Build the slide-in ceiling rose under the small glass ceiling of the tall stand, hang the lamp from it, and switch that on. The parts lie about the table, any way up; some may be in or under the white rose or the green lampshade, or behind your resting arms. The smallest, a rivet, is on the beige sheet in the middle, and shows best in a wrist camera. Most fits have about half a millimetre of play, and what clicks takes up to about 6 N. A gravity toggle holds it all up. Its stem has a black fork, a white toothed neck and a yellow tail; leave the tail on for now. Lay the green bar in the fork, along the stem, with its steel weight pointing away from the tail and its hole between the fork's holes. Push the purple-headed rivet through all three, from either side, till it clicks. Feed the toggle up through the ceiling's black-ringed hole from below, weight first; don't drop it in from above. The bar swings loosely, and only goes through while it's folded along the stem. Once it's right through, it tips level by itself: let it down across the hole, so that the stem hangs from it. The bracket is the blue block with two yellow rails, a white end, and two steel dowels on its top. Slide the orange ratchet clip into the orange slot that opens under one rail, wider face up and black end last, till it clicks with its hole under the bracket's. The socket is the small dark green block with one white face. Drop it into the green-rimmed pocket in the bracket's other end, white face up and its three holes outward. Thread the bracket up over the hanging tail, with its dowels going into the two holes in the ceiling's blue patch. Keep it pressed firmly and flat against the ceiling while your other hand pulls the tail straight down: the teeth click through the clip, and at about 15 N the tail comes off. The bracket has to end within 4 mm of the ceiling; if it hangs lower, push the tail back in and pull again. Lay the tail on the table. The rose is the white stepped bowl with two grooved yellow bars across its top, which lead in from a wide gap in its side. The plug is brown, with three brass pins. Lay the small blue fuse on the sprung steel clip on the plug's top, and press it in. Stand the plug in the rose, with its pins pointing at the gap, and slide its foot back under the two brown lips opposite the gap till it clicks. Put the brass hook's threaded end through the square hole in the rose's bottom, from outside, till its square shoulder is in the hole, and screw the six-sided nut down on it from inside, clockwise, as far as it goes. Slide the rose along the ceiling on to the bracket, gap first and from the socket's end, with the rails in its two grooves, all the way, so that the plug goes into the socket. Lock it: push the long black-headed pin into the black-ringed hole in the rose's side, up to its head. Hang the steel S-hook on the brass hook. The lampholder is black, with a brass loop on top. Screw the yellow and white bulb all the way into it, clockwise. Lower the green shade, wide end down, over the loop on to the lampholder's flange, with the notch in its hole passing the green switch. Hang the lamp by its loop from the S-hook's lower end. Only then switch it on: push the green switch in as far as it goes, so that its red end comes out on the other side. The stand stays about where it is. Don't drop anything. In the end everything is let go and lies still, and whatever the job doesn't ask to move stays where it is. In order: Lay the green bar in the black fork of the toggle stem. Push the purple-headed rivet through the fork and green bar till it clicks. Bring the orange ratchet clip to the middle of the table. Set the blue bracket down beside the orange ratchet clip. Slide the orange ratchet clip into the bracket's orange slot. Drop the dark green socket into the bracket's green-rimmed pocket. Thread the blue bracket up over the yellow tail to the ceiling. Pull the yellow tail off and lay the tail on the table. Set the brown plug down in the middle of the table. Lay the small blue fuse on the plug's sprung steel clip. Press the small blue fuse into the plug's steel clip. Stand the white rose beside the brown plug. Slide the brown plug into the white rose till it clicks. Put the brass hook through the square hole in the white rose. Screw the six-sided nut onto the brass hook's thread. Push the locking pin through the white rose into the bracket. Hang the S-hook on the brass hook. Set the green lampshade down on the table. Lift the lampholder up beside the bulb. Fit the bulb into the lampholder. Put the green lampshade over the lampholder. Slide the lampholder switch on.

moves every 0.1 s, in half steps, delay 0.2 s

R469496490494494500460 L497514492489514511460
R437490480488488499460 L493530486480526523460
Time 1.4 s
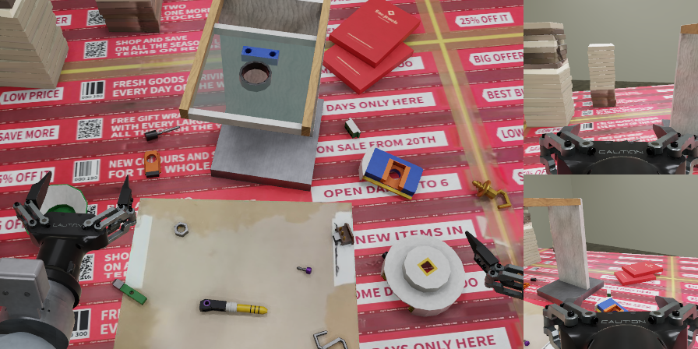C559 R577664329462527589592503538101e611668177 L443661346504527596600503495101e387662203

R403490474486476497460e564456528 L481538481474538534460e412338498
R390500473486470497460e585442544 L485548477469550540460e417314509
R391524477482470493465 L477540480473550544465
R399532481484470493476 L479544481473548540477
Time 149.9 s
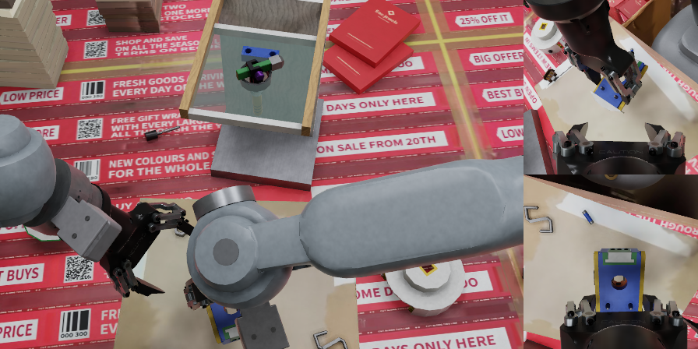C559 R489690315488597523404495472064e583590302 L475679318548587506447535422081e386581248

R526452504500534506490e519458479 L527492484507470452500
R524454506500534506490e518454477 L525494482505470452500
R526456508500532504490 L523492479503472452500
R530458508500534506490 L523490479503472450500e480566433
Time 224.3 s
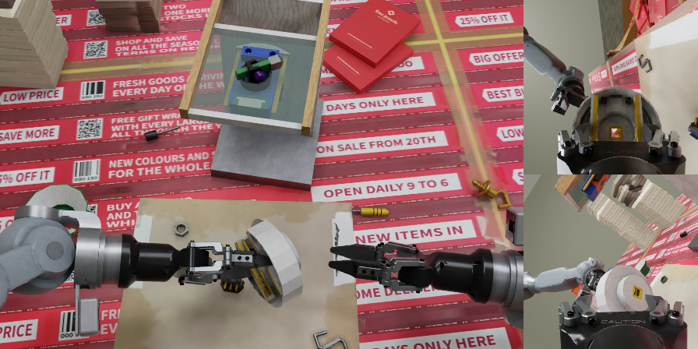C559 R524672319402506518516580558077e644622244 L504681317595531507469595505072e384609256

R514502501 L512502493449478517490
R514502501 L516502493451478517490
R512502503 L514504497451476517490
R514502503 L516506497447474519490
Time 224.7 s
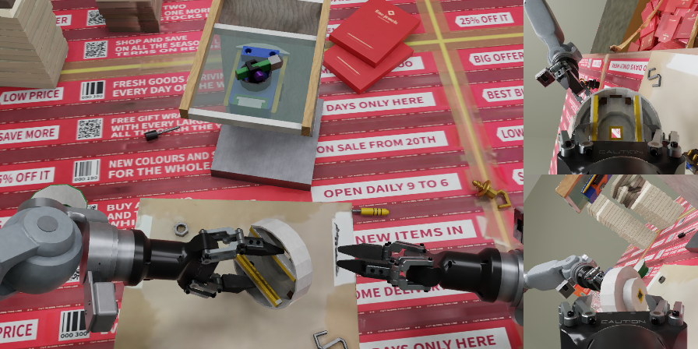C559 R526672319402506518516580558077e644621243 L505680318590544509461586468072e385601257

R514502503 L516510499445470520490
R516502503 L518514501444464524490
R516502501 L518518503442460526490e540468537
R518502503 L524524504444456528490e547476543
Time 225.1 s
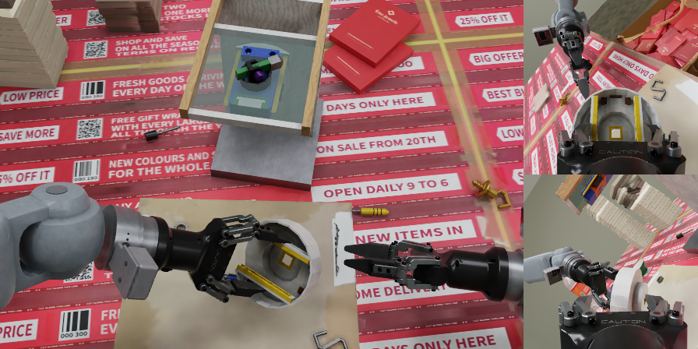C559 R528672319402506518516580558077e644621242 L508682320578562509465555424072e393590263

R518502503 L527526512446452531490
R516502503 L527532512454452529490
R516502503 L525534518462452528490
R512502503 L519532513473462522490
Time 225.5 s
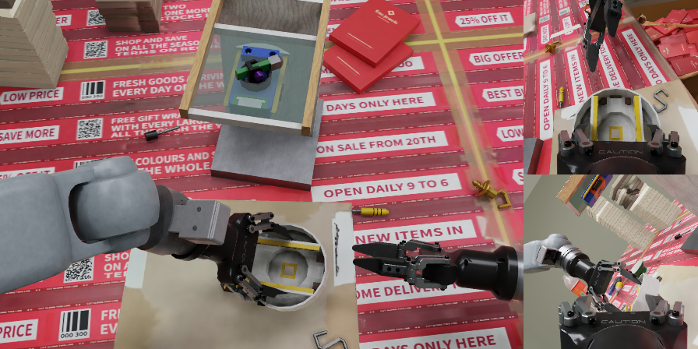C559 R531673319402506518516580558077e645620242 L513689322560579506490515402072e403584272

R510502503 L517524511481474515490
R504500500 L508512507492486507490
L506502502
L504498498
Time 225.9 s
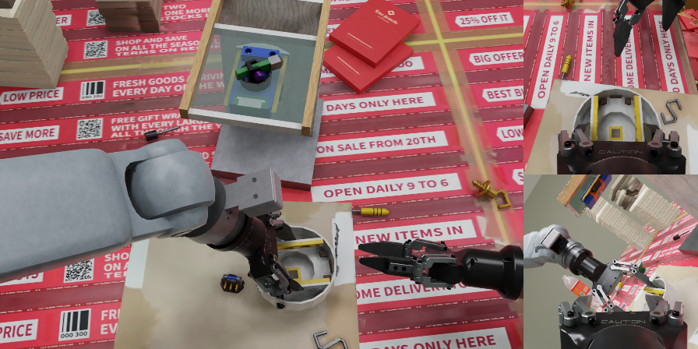C559 R532673320402506518516580558077e645620241 L515694324550587505509500400072e411583278

L504498496
L504498496
L504498496
L504500496
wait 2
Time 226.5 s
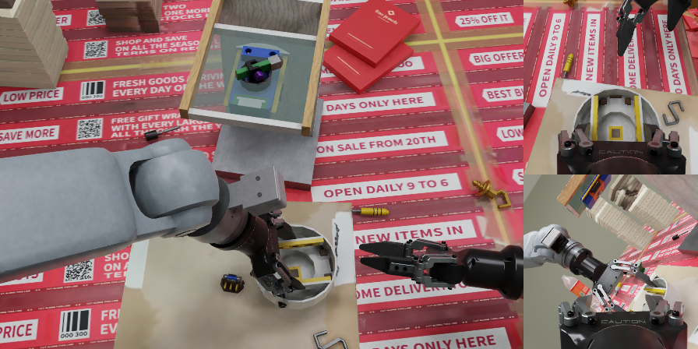C559 R533673320402507518516580558077e645620241 L515694325549587505510500401072e412584279

hold
L502512500500502496490
L502524500502502494490
L496528502
L496522502
L498512502
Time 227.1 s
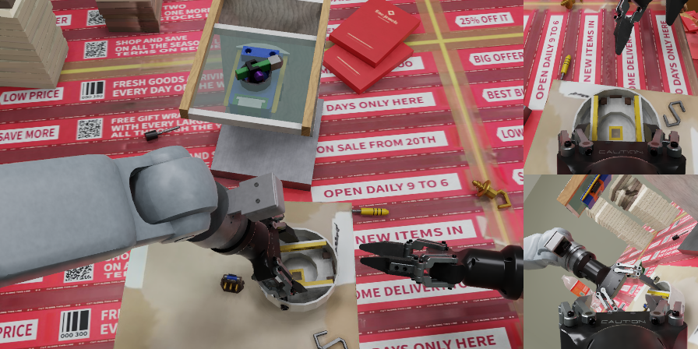C559 R533673320402507518516580558077e645620241 L516697324551586505509501400072e411586279

L498508502
L498504502
L498504502e506492500
L498504502e506492500
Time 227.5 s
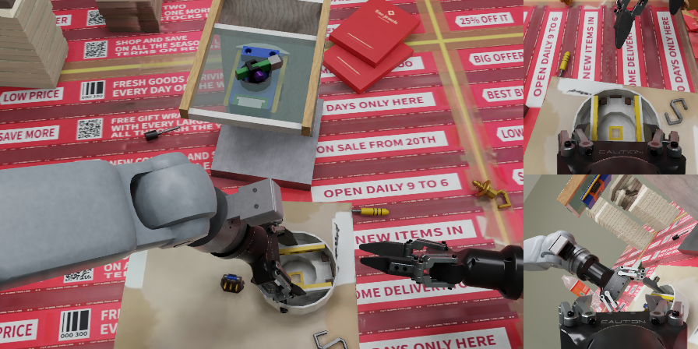C559 R533673320402507518516580558077e645620241 L516699324551586505509501400072e411587280

L496502502
L496502502
L496502502
L496502502
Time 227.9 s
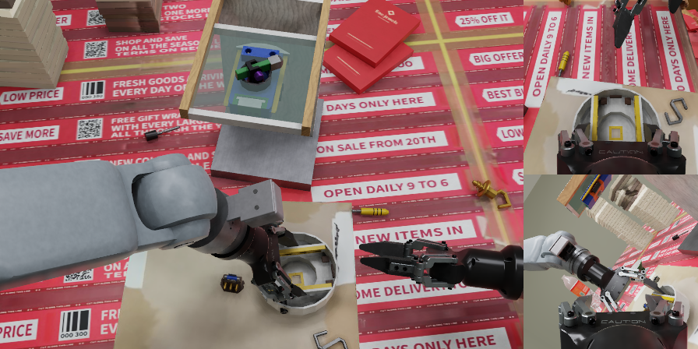C559 R533673320402507518516580558077e645620241 L516699324552586505509501400072e412586280

L496502502
L498500502
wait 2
L498500502500500500514
L498500502500500500509
L498500502500500500507
hold
L490484499
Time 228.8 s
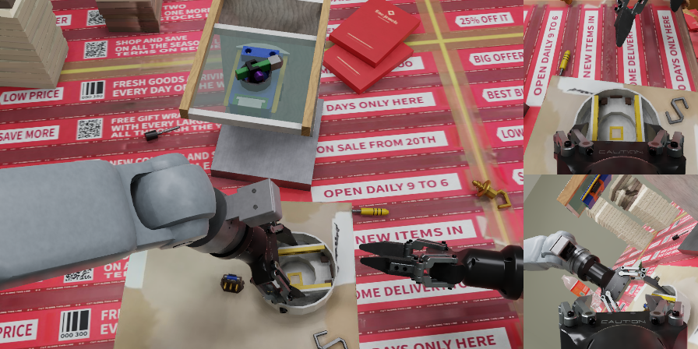C559 R533673320402507518516580558077e645620241 L516699324551586505509501400080e412586279

L482470497
L478464497
L480466493
L488480495
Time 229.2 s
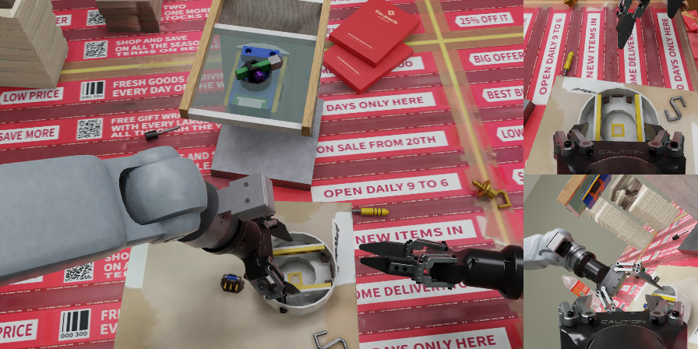C559 R533673320402507518516580558077e645620241 L513694325552585506509501400080e410583277

L496494496
L500502494
L500502496
L500502496
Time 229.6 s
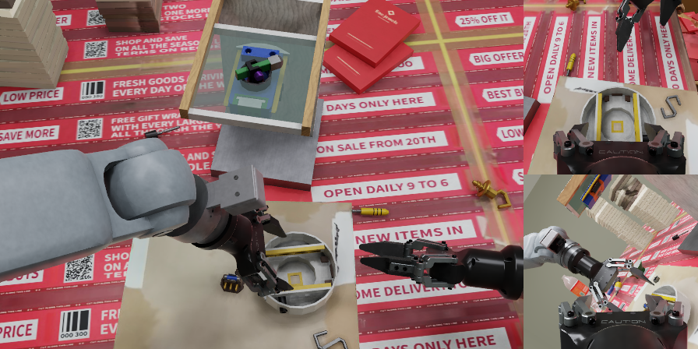C559 R533673320402507518516580558077e645620241 L511692325552585506510501400080e408582275

L500502496
hold
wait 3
L488494497498482504462
L478486495495462508462
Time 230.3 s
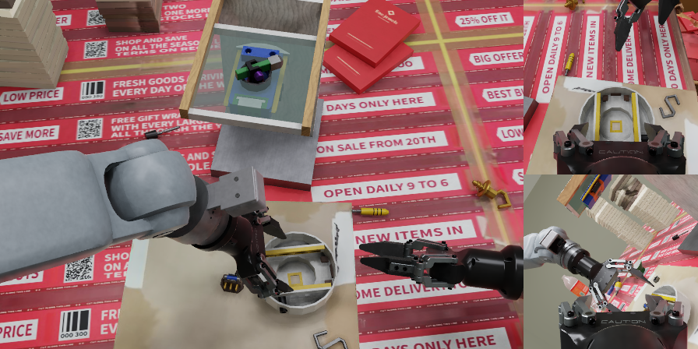C559 R533673320402507518516580558077e645620241 L511692324551586505509501400080e407581274

L477480490495452508472
L475484486498448506490e492468475
L473490484500450506500e499462478
L471498482500452506500
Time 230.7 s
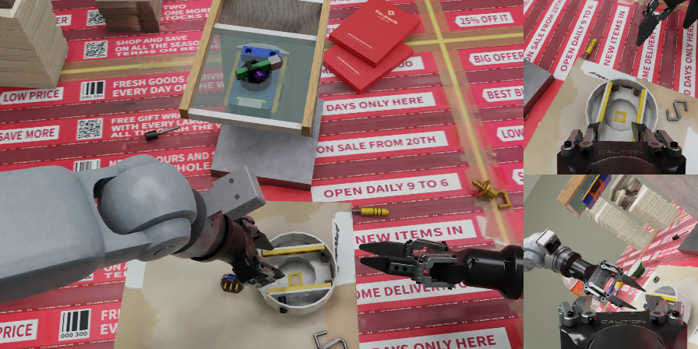C559 R533673320402507518516580558077e645620241 L506690324544588517538499408044e404580271

L471506480500450502500
L471506484502446500500e506486496
L467514484504440498500e510498507
L461524483506436498500
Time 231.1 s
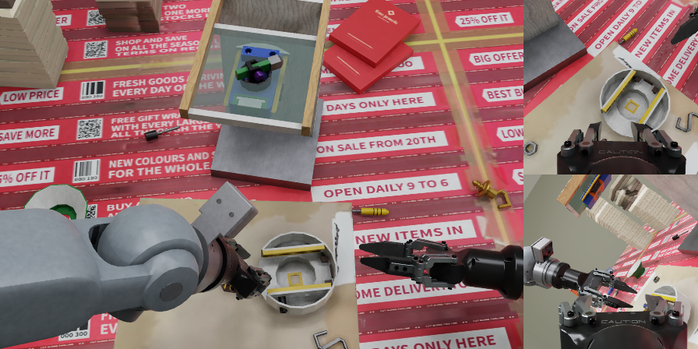C559 R533673320402507518516580558077e645620241 L498690322530589534574501433043e404577269

L465534478506440496500
L473532480508448495500
L483526483506464494500e502548526
L489520489504476496500e499542518
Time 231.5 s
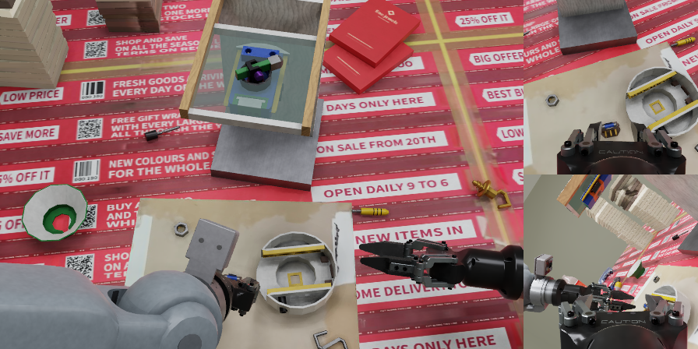C559 R533673320402507518516580558077e645620241 L490695321513586550596501472043e405580272

L496508498504488496500
hold
hold
hold
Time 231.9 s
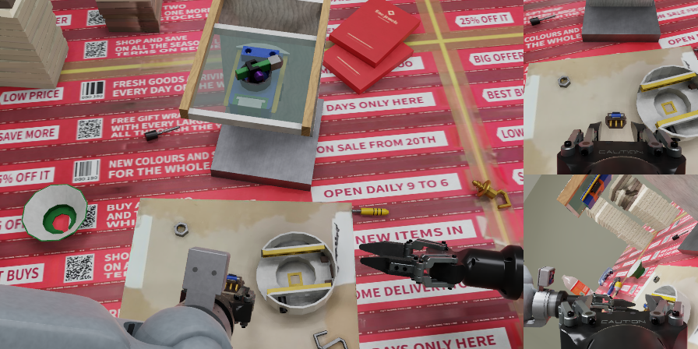C559 R533673320402507518516580558077e645620241 L488698319510584553598500482043e406586275

hold
L501514510
L503530522
L502534526
L502528524
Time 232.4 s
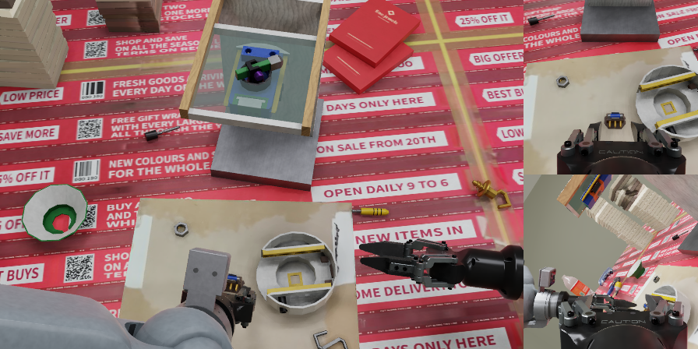C559 R533673320402507518516580558077e645620241 L489700320510584553598500482043e406587276

L503518516
L501512510
L502504506
L500502504e496508500
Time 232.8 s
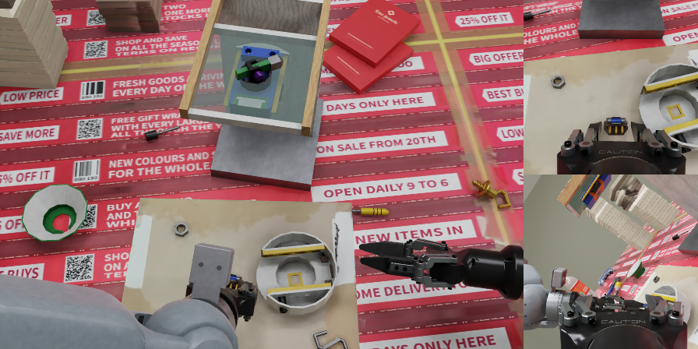C559 R533673320402507518516580558077e645620241 L489705324510584553598500482043e408590279

Le494508500
hold
L502496504
L500498504
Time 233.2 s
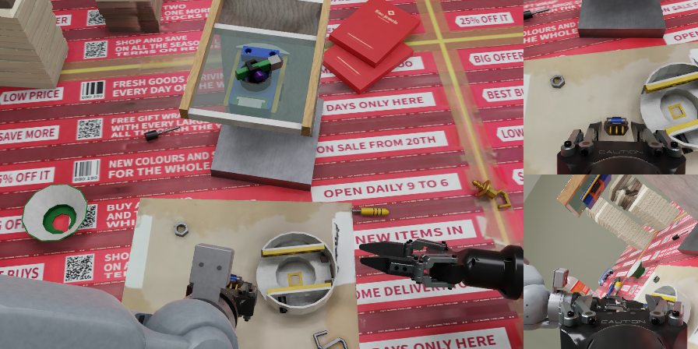C559 R533673320402507518516580558077e645620241 L489705324510584553598500482043e408591279

L500498504
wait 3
L502498502502500500470
L502500502502500500470
L502500498500500500478
L500502496500500500486
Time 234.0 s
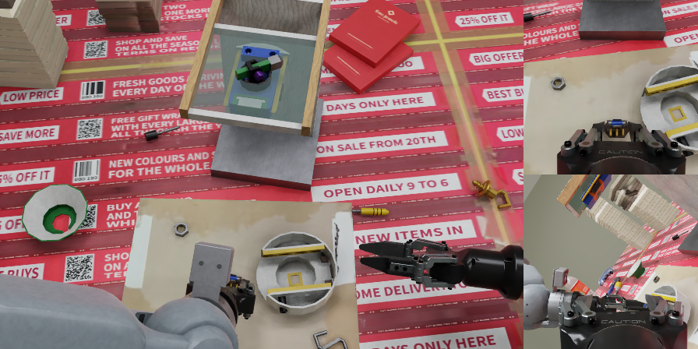C559 R533673320402507518516580558077e645620241 L489705324510584554598500483028e408591279

L500502498500500500485
L500502498500500500485
hold
hold
